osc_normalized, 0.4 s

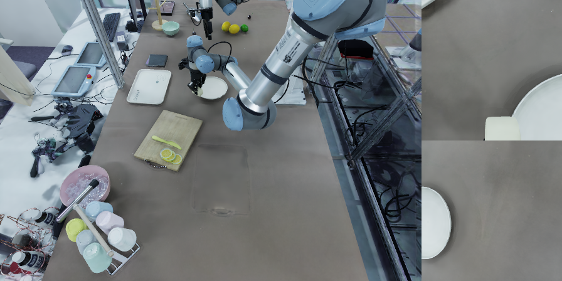R 449 -267 174, -9 34 -93, 23 -90 -36, 87. L 497 91 65, 0 1 -100, -59 -81 -1, 29. Camera 380 1120 1014, 3 -58 -81, -100 -4 0

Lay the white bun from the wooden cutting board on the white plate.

[0.000, 0.000, 0.000, 0.000, 0.000, 0.000, -1.00, -0.269, -0.270, 0.055, -0.008, 0.001, -0.066, 0.34]
